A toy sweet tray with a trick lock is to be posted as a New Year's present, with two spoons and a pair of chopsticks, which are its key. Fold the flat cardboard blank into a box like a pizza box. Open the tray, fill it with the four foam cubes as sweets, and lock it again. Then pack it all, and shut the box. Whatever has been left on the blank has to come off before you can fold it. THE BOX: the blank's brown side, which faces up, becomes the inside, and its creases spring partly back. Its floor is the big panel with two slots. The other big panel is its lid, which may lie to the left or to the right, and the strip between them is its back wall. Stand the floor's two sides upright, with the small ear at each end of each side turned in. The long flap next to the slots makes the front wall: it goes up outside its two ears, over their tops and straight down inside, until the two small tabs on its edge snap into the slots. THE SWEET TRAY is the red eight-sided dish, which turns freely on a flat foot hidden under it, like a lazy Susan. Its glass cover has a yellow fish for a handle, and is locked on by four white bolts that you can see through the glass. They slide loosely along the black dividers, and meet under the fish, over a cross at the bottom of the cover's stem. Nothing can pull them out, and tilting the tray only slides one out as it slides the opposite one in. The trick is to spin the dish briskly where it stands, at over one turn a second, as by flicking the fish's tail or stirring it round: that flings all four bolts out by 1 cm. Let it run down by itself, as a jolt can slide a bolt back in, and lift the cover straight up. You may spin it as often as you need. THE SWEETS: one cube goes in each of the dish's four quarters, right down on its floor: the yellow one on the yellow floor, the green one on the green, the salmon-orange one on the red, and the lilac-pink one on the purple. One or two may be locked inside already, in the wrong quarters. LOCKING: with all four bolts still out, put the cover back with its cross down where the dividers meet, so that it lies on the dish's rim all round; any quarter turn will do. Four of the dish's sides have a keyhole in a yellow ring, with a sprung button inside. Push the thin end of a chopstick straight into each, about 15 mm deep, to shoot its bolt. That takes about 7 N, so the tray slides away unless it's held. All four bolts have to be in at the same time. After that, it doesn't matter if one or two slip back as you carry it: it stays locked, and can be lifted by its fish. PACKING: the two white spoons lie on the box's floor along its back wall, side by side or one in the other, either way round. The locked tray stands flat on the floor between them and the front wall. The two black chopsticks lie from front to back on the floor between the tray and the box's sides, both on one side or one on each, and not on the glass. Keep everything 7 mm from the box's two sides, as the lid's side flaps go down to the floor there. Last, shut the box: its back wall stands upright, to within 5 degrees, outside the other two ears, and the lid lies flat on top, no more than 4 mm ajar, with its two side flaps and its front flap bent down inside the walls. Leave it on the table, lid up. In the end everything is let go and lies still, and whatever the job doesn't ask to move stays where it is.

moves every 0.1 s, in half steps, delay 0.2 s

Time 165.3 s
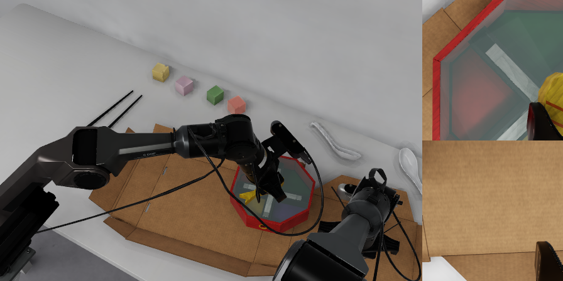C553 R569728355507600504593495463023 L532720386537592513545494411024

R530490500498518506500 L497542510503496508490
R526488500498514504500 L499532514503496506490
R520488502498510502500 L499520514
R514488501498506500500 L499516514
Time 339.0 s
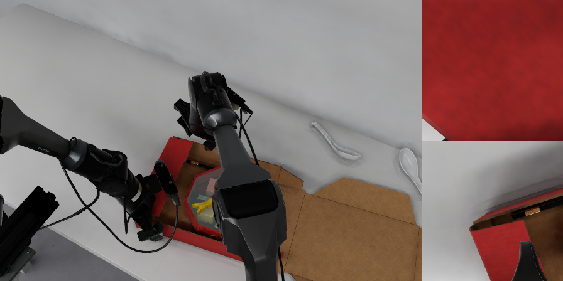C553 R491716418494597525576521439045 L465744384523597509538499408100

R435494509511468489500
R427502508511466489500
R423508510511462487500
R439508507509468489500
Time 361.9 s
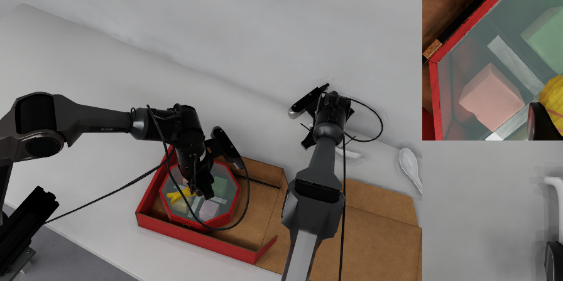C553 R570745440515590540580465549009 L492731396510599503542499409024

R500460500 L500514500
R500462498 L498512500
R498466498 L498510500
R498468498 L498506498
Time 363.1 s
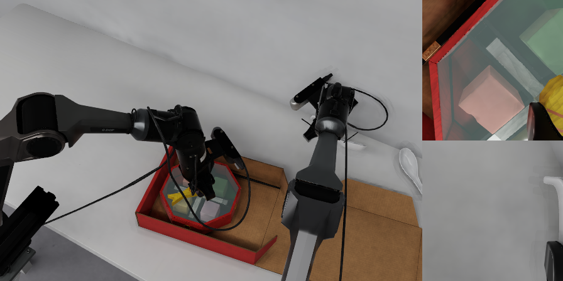C553 R570737441516590541580464548009 L493732396511599503543498410024

R498492498 L498504498
R498494500 L498504500
R498494500 L498504500
R498496502 L498504500
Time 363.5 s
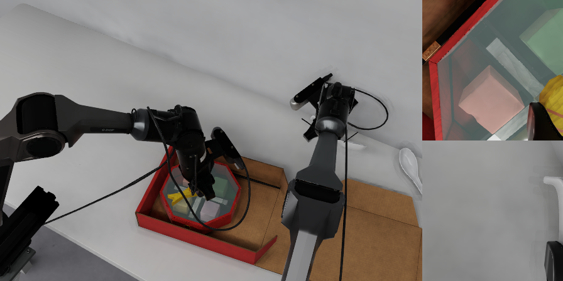C553 R570736440516590540580465549009 L493732396511599503543498410024

L498504500
L498504500
L498504500
L498504498
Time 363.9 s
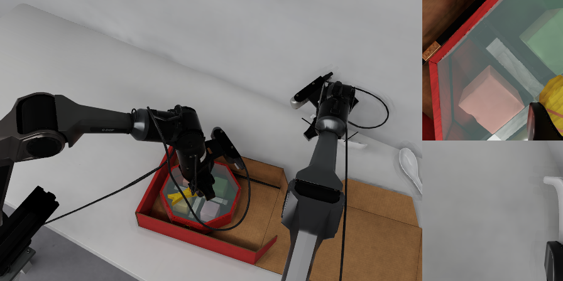C553 R570735440516590540580464548009 L493732396511599503543498410024

R491476491502506500500 L498504500500500502519
R483448483504512500500 L498502500500500502519
R486440481506514500500 L498502500500500500513
R468454473506524500500
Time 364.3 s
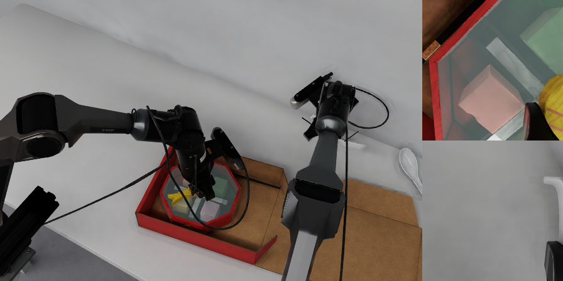C553 R569733438515591539581466547009 L493733396511599503543498410041

R453478458504534502500
R460496469502528500500
R460502469502528500500 L492470505500498500500
R459502462502530502500 L483442509500494502500
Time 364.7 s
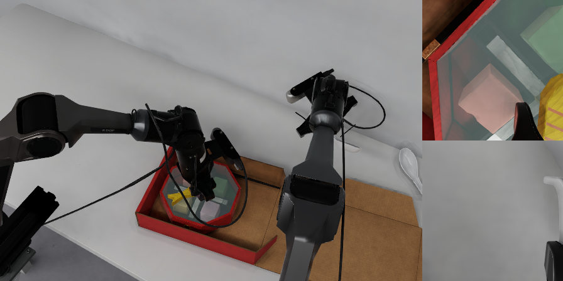C553 R564726433519591538587467536009 L493733396511599503543498410042

R465502465502528502500 L481436508
R465500467502528502500 L462442523500490500500
R463500465502528500500 L443454535498486500500
R461502463502530500500 L430462540498482502500
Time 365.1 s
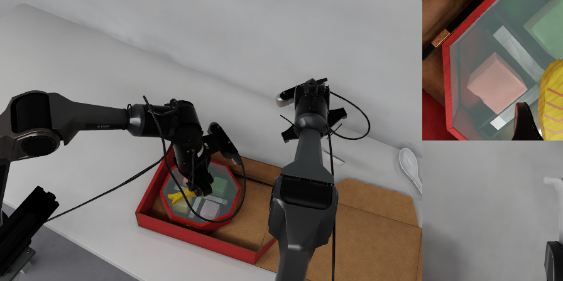C553 R558727426523591533592469522009 L490728396509600503545499411042

R459502460502530500500 L424466542498482504500
R461502459502530502500 L425466538498482502500
R461502459502530502500 L425468536496482502500
R462502455502530502500 L423466534496482502500
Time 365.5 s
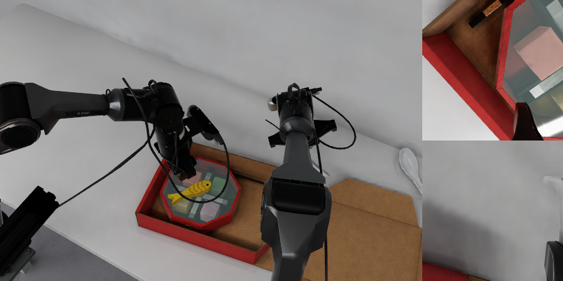C553 R552726419527592528595470506009 L480723403508600504554499416042

R462504453502530500500 L423466532496482502500
R464506451500530500500 L423468530498484502500
R464506449500530500500 L423468530498484500500
R464506445498532500500 L421468530498484500500
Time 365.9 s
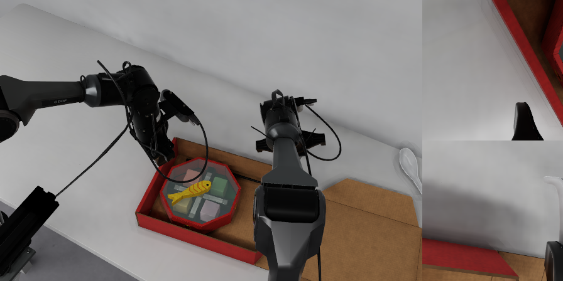C553 R544726411530592524595472488009 L465718411506600503564499423042

R467506443498530500500 L421468528498484500500
R467504443498532500500 L422468526498484500500
R467506441498532500500 L420468525498484500500
R467506441498530500500 L422468526498484500500
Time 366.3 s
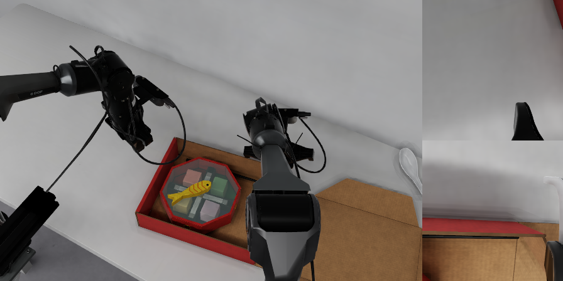C553 R538726403532593519592474471009 L453714416505600504572499430042

R463516437498534502500 L449476514498490500500
R462528431496536502500 L476484502
R471526443496530500500 L492490495
R483540464496518498500 L497492494
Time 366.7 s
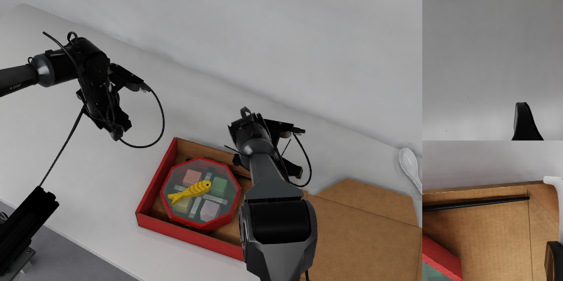C553 R532727395532594514587476457009 L443711420504600504577499436042

R494550481498508498500 L499492494
R499554490 L498494496
R498556496 L498496498
R500542500
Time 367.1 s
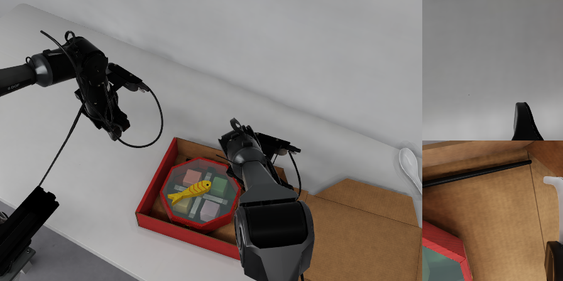C553 R530733389533594508582476448009 L443711419504600503576499435042

R500536500
R500534500
R500534498
R500534498
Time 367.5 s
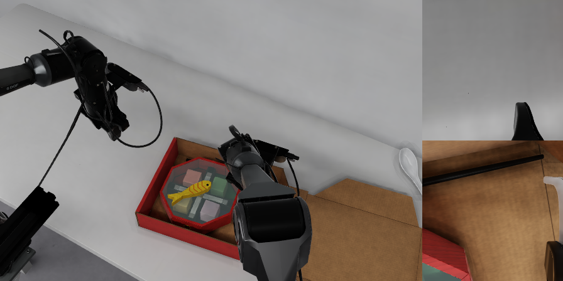C553 R529737389533594509582476447009 L443710419504600503576499435042

R500532498
R500532498
R500530496
R500524496
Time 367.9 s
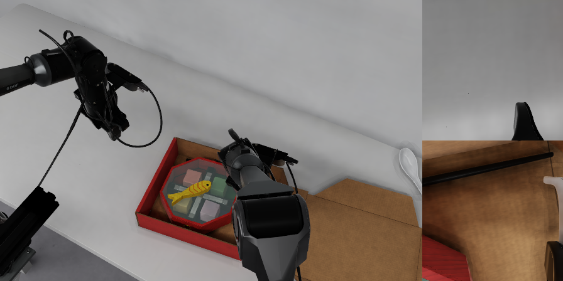C553 R529741389533594509582476447009 L443710419504600503576499435042

R500518496
R500514498
R500514496
R500510498
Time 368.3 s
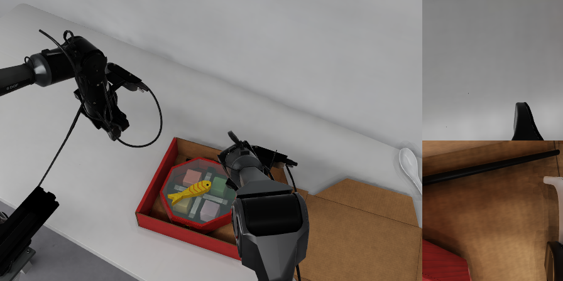C553 R530742389533594509582476447009 L443710419504600503576499435042

R500506498
hold
hold
hold
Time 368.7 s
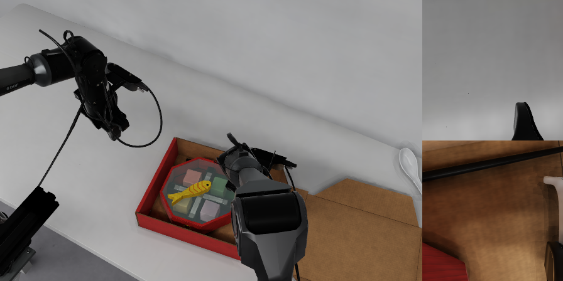C553 R530744389534594509582475448009 L443710419504600503576499435042

R500500500500502500515
R500500500500502500515
R500500500500502500510
hold
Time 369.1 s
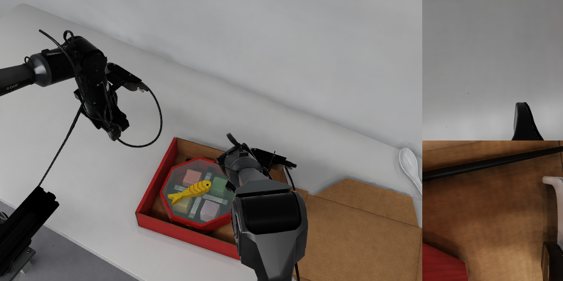C553 R530744389534594509582475448018 L443710419504600503576499435042

hold
hold
hold
hold
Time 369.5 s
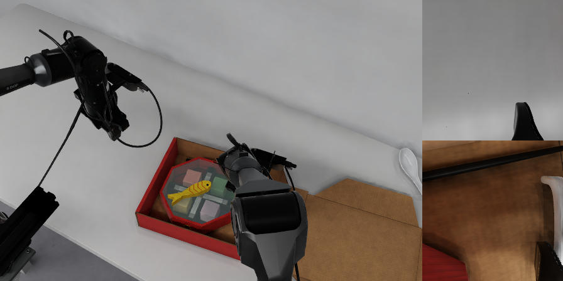C553 R530744389534594508582475448024 L443710419504600503576499435042

R498456502
R498412500
R524394506500494500500
R548398508500486500500
R569436510498480500500
R585468511498480502500
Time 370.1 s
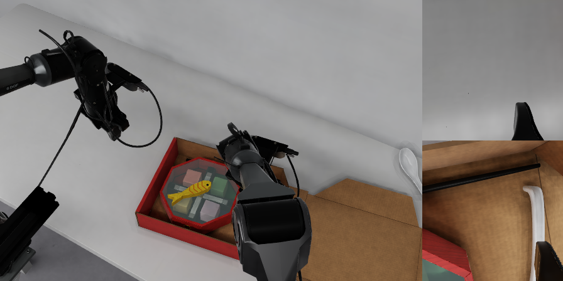C553 R531731391534593512583476450024 L443710419504600503576499435042

R585486515500480502500
R585490519502478502500
R584490527504476502500
R584492529504476502500
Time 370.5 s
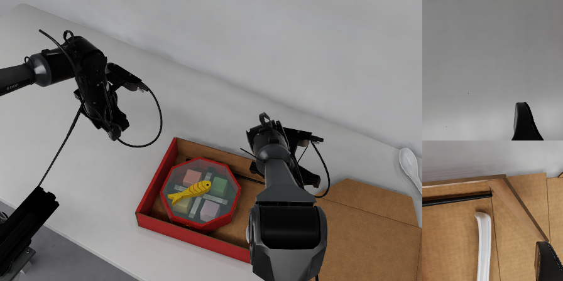C553 R544728392533593512587474459024 L443710419504600503576499435042

R584494527504476502500
R584496525504476502500
R584496523504476502500
R585494521506476500500
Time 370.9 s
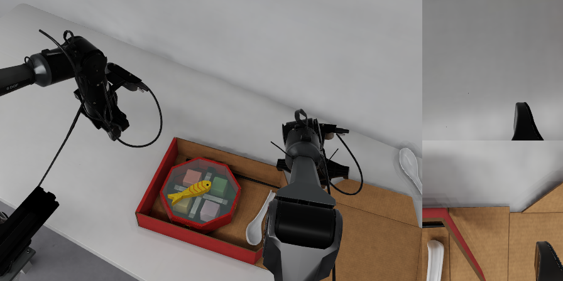C553 R560727396530594517593475471024 L443710419504600503576499435042

R587494521506476500500
R585494521506476500500
R587494519506476500500
R589494517506478500500
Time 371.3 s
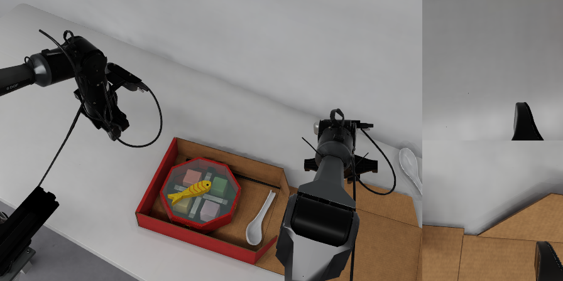C553 R574727398528594522596476483024 L443710419504600503576499435042

R589492517506478500500
R589492515506478500500
R587492511504478500500
R584494505502478500500
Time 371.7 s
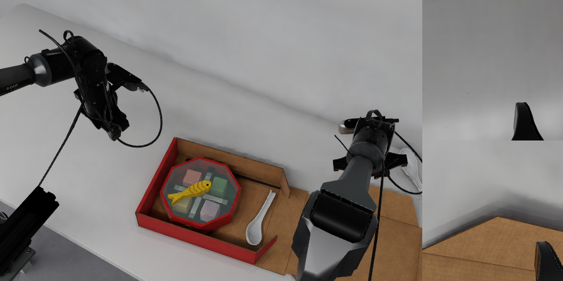C553 R588727401525593527597476494024 L443710419504600503576499435042

R584494503502478500500
R580492503502478500500
R574492502502480502500
R554494500502484502500
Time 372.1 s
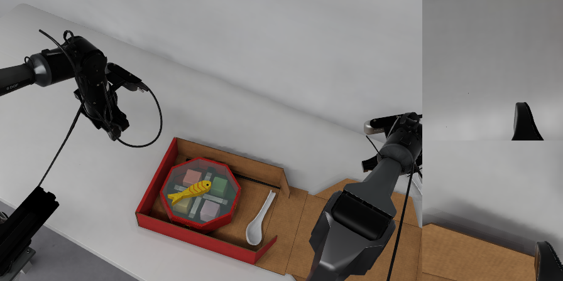C553 R603727403522592531597475505024 L443710419504600503576499435042

R542500499502488502500
R534506499502490504500
R530506500502490504500
R526504500502492504500
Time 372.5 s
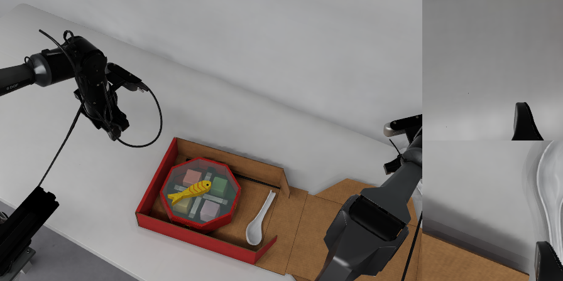C553 R611727403520592533596475512024 L443710419504600503576499435042

R522502498500494504500
R518500497502494502500
R516500497502494502500
R516500499502494502500
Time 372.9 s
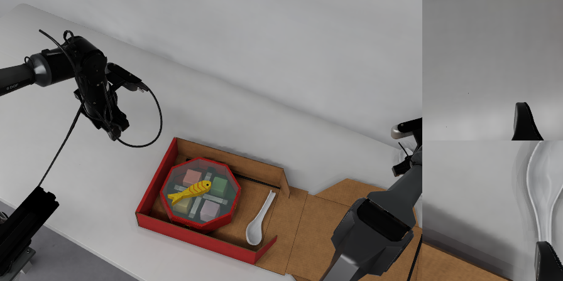C553 R615730404518593533596476516024 L443710419504600503576499435042

R518498499
R512496497
R506494497
R502492496
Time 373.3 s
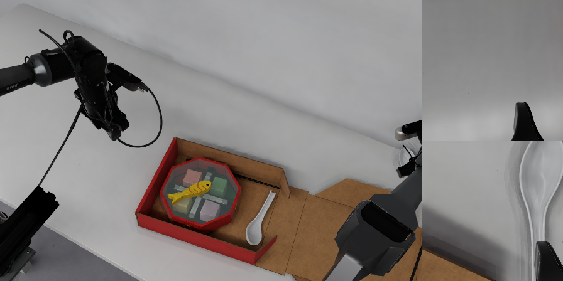C553 R618731404517593533595476518024 L443710419504600503576499435042

R500492498
R500492498
R500492498
R502492496
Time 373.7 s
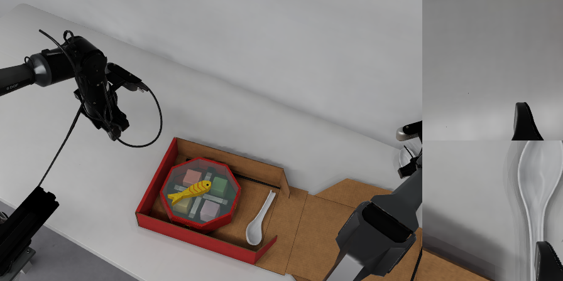C553 R618731404517593533595476518024 L443710419504600503576499435042

R502494498
R502494498
R500494500
R500496500
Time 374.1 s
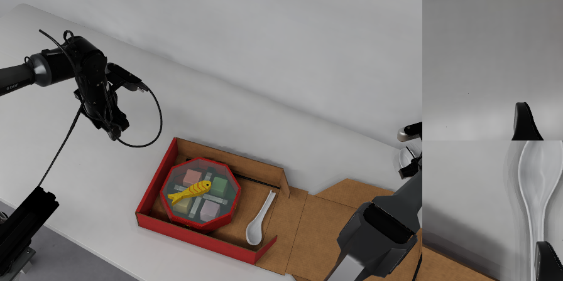C553 R618731403515593534596477518024 L443710419504600503576499435042

R500496500
hold
hold
hold
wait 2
